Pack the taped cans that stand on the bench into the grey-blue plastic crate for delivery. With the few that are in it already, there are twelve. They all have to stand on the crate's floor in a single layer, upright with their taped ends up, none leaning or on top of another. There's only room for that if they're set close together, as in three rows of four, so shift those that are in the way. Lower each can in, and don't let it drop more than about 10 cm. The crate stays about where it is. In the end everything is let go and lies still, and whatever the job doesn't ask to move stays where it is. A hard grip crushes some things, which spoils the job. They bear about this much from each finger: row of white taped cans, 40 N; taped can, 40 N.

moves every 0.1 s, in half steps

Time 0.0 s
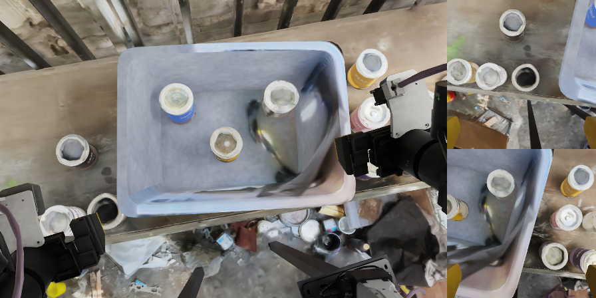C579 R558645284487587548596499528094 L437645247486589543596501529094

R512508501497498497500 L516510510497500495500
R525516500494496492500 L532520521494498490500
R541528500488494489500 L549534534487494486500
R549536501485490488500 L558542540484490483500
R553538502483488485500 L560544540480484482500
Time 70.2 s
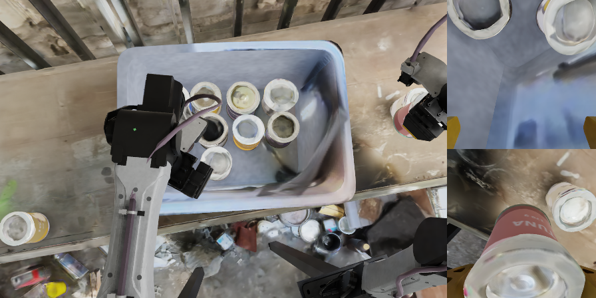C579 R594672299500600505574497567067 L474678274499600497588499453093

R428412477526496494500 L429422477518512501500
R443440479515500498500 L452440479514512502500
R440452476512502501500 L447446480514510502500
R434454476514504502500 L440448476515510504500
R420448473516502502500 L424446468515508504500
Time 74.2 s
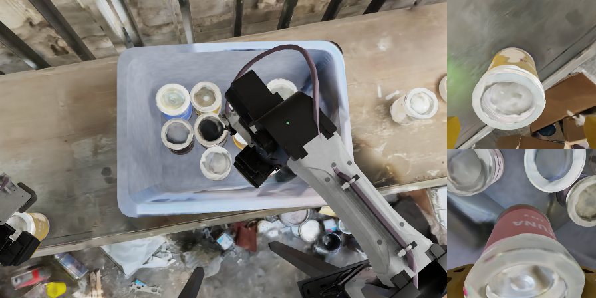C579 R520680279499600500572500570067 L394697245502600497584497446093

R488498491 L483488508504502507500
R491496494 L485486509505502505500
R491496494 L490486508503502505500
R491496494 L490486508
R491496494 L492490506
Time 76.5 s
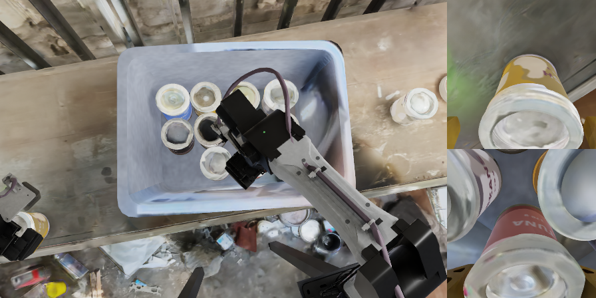C579 R516701281498600502572500570067 L390706247497600501584503445093

R497542503 L511516488497498495495
R498530501 L511516488497498495490
R498528501 L511514488497498495490
R500522500497498497500 L508510492497500497490
R501518498 L505506495499500498490
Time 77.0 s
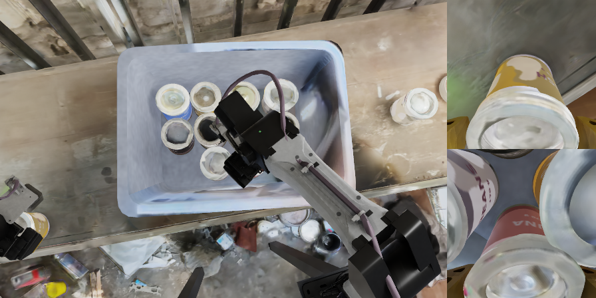C579 R515705281498600502572500570067 L391708246499600499584501445076

R501514498 L502504499500500500490
R501512498 L500502500500500500490
R501512498 L497486503501500502490
R501512498 L495470505503500503490
R501510498498500499514 L496442514503500505495
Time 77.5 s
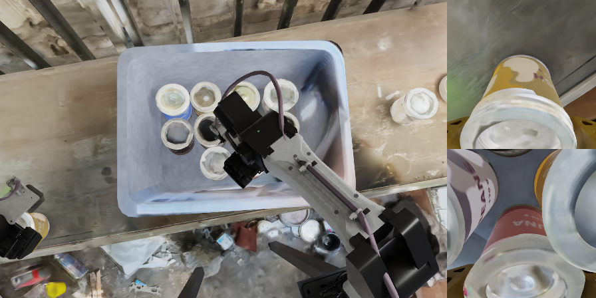C579 R515706281498600501571501570069 L392708245500600498584499445068

R499506502500500500510 L496414524505500505495
R499502502500500500505 L487412532510500511495
R499488502502500501500 L494410540510500511505
R497476503 L506406541506500508500
R497468505 L508404548508502508500
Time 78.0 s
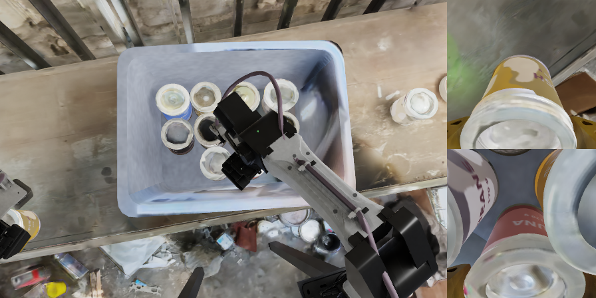C579 R516706281499600500571501570077 L392693248500600499584499445068

R501428513505500505500 L523404554508502508500
R505394522509500506500 L543406550505502505500
R531374533510500509512 L565408550507502506500
R555366541514500510512 L577410551512500509500
R573380546514500510510 L579418539513498512500
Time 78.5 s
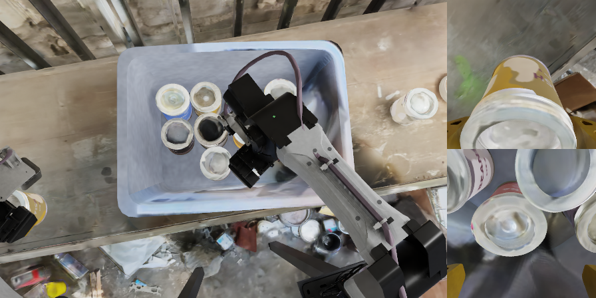C579 R522690282501600498572501570090 L403681256501600498581498442068

R570398541513498507505 L574410532519498515500
R567414536511496505500 L571404523521496516500
R545436526511496505500 L551424509516496510500
R549438525513496505500 L554438508514496508500
R560434524511496505500 L561442512514498508500
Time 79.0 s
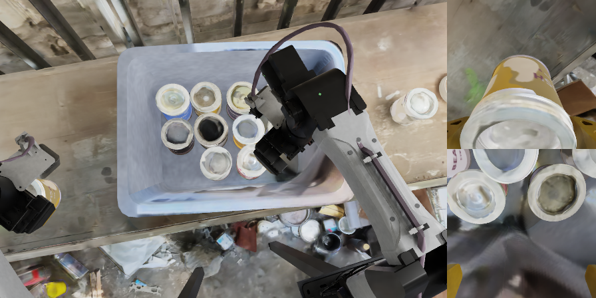C579 R533680287500600498572501570093 L414671261496600504581506442068

R575424528511498505500 L577436514516500508500
R581426532515498506500 L585430514518500509500
R583434530515496504500 L584432510519498507500
R584440528515496504500 L581438507517498505500
R586448529516496502500 L581442507518498503500
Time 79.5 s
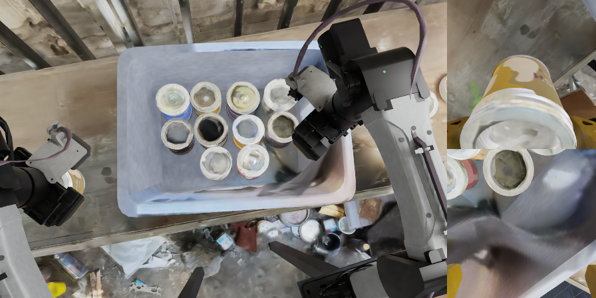C579 R549672293499600501573500569093 L429664265493599512579513440068

R587456529516496502500 L583444505518498503500
R588462525514496502500 L585446506518498501500
R588472525510496501500 L585448506516498500500
R588484527506494500500 L586450504517498498500
R586494529502496499500 L584454503517498498500
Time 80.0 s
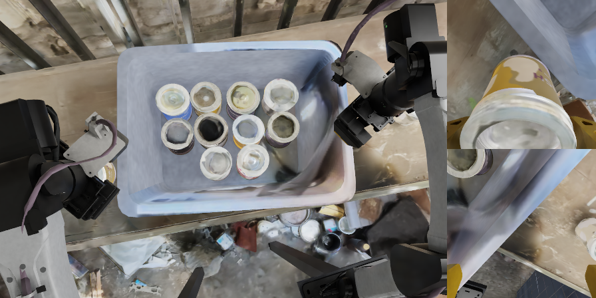C579 R566669299499600506573497568093 L445659268494598517577516438068

R584510528498496499500 L586456504516496496500
R584518526496496499500 L586462502514496495500
R582520526496496499500 L584468503512496495500
R580524525 L582480503508496494500
R580528527500498500500 L580490504503496495500
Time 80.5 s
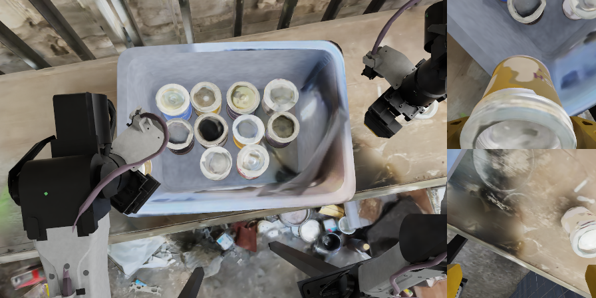C579 R582677303499600500574501568093 L461658271497598520577515437068

R579530529 L577500506500496494500
R579534531 L562522508491496496500
R579534529 L546544512484496498500
R579534529504500499500 L538560514478496498500
R577532529 L529562510480498499500
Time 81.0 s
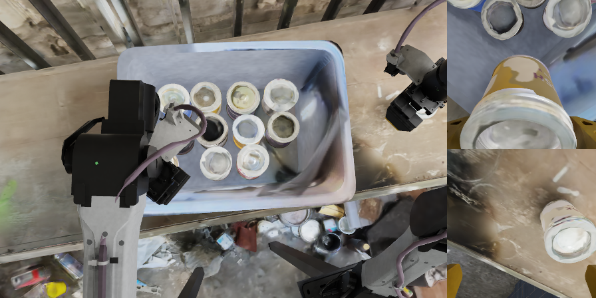C579 R596687308498600499574502567093 L471666273499599510577507436068

R570528527 L519556507482500499500
R560520522 L513544505487500501500
R551512520507500498500 L513534507492500500500
R545508518507500498500 L513528505494500500500
R536500514507500498500 L514516504
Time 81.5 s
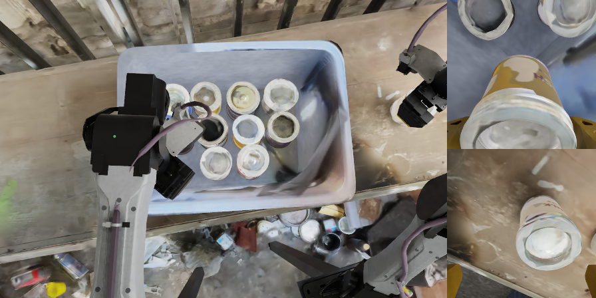C579 R604693311498600499574502567093 L472675274499600500577501436068

R532500513 L512514503
R532498513 L512512503
R532500513 L512512501
R532500513 L510510501
R532500513 L510508501
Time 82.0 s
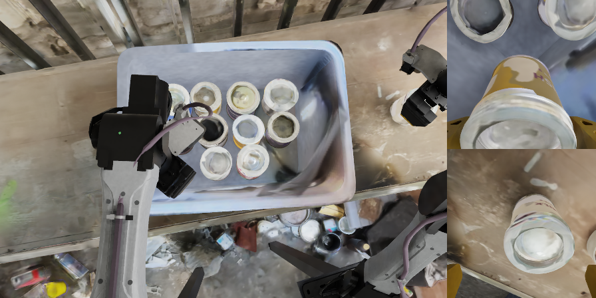C579 R607695313498600499574502568093 L472679275499600499577500436068

R532500513 L512506501
R530498510 L512502501
R525494507 L510496501
R521490508 L510492501
R521488508505502497500 L510490501
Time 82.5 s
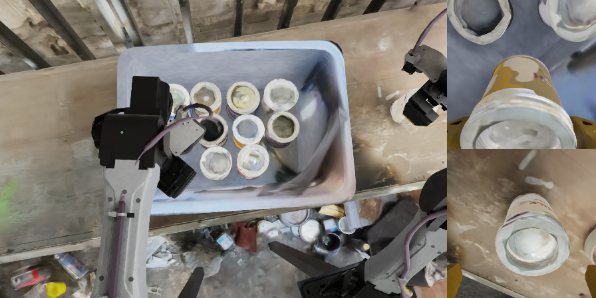C579 R608696313498600500573501568093 L472681275499600499577500436068

R521490508505504497500 L510492501
R519490505 L510490501
R516494502 L510490501
R510496501 L506490500
R504498501 L502490501
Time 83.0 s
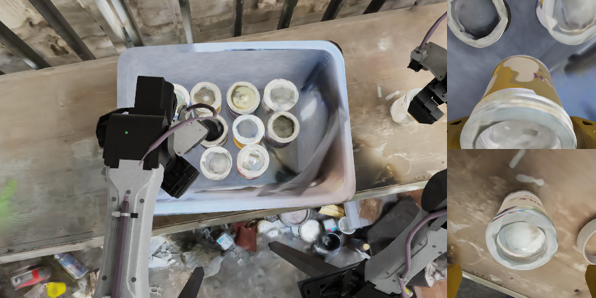C579 R611695314499600502575499567093 L474681275499600499577500436068

L500492500
L500492500
L500492500
L500492500
L500492500
L500492500
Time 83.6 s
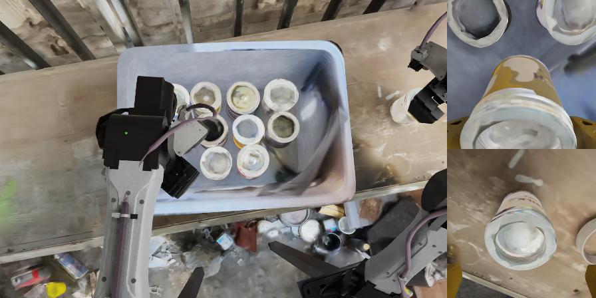C579 R611695314499600502575499567093 L474680275499600499577500436068

L500494500
hold
hold
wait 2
R496514493499500502500 L501520498496502501500
R491526485498500501500 L500540494494502500500
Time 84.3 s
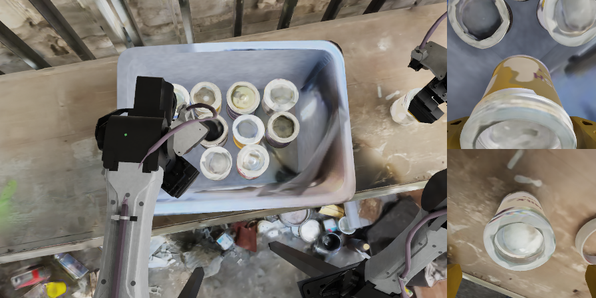C579 R611696315499600502575499567093 L474681275499600501577501436068

R490546483 L500570494494502500500
R492550483 L500586492492502500500
R494538492 L502588499494500500500
R495532495 L507586506
R497524497 L508580508494500500500
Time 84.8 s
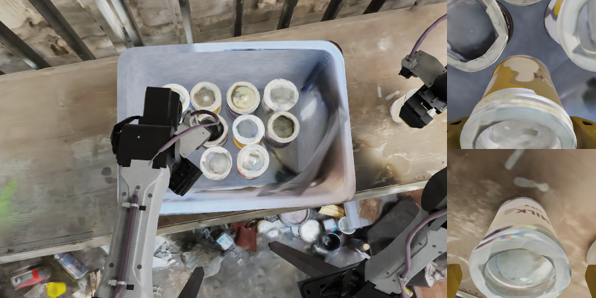C579 R611705315499600502575499567093 L474694278499600504577503436068

R495526495500498500500 L507578506492500500500
R496522493 L504576501487500501500
R493516488 L503572497485500500500
R494510490498498501495 L502564494485500500500
R494510490498498501495 L502556492487500501500
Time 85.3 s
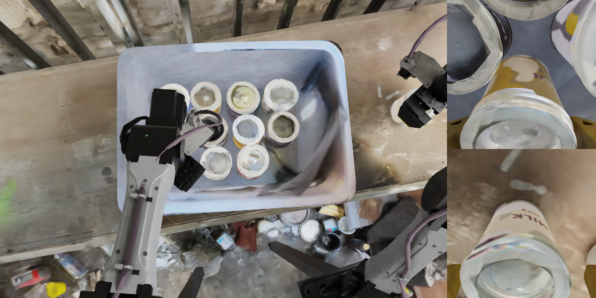C579 R611707315500600503575498567090 L475701280499600505576504435068

R494510490498498501490 L500548492487500501500
R494510490498498501490 L500544492487500501500
R496504493498500501490 L500542492487498501500
R497498497500500500490 L499540489487498501500
R498496499500500500490 L499540489487498501500
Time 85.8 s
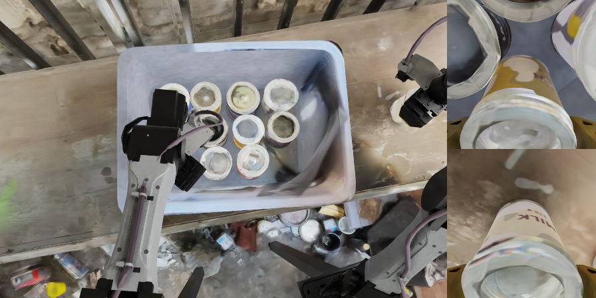C579 R610708314499600501574500567071 L476702280499600505576504436068

R499496502502500501490 L499540489487500501500
R499478504502500499490 L498534491489500501514
R498462506504500499495 L499520496494500500510
R487436501505500497495 L499496502500500500505
R477410500507500498495 L499484504
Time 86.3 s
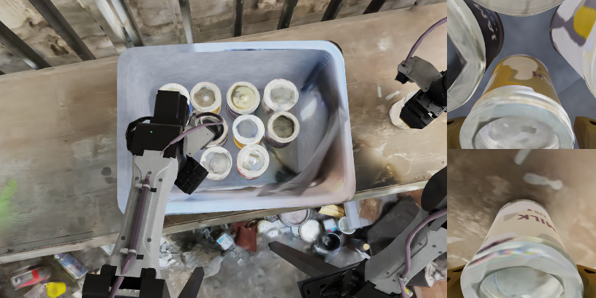C579 R609707311497600497574504567068 L476706279499600500577501436079

R476398504512502495505 L500476506
R458374503516500494500 L499446510504496499500
R439362496516502494500 L499418518509494498500
R425356486516502496500 L498392522511488499506
R424356482516504494500 L496376522513484499506
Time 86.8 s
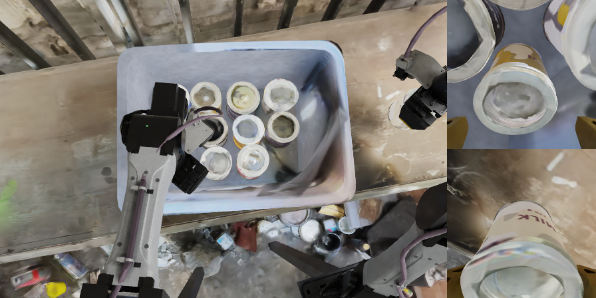C579 R599688307498600497573503568068 L476696279499600497578499438082

R420364473520504495500 L493370517513478499511
R420370467524506494500 L491372512513476499508
R414378459528506495500 L475382508517472498506
R410386447530506497500 L456394509521470497500
R417412447525506500500 L436420506521470499500
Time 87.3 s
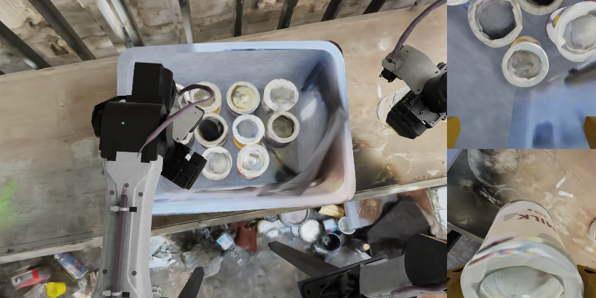C579 R583664299501599513572490569068 L472675280499600503587502450093

R424432449520506503500 L427434503521474499500
R430448453517508505500 L426440499518478501500
R425460453513508507500 L424440497518480501500
R423462455512506509500 L424440499520482503500
R421466454512506509500 L422446496518484503500
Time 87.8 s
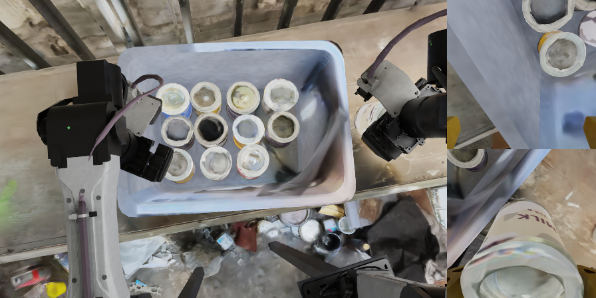C579 R568655290499597523572485568068 L458672281498600507594504465093

R419476456508508510500 L422448496517484505500
R416484457503508511500 L420450498515486504500
R418492460501508513500 L422454496515488504500
R419506462493508511500 L424460499515490506500
R420514465489510510500 L426470499511492505500
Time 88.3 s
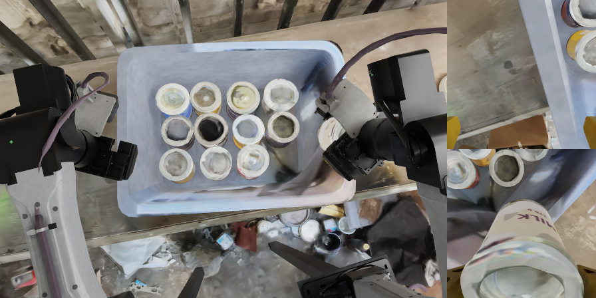C579 R551655283493597523571489569068 L443667280496599512597507477093

R422520467486510507500 L427470503513494507500
R434542474479510501500 L439476505509496506500
R446562484470510494500 L450482503507498506500
R461568492469510492500 L462484502505500503500
R475570493475508491500 L473484499505502503500
